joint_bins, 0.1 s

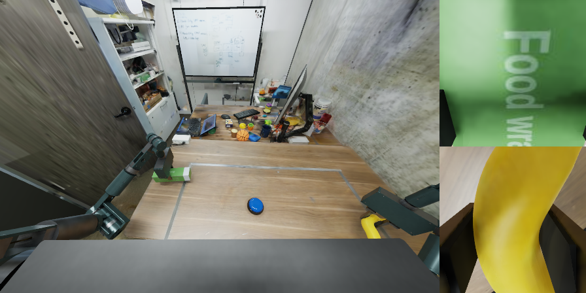R joints -108 59 155 -114 42 136 18, 260 -656 100, -8 11 -99, -82 -58 0, 34. L joints -114 -83 126 -101 -22 116 -135, 518 300 84, -1 -1 -100, 100 5 -1, 52. Torso joints 224. Base. Camera 106 0 721, 71 0 -70, 0 -100 -1

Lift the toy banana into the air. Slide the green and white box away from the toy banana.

128 128 128 128 128 128 128 0 118 121 131 149 128 120 129 36 128 128 128 128
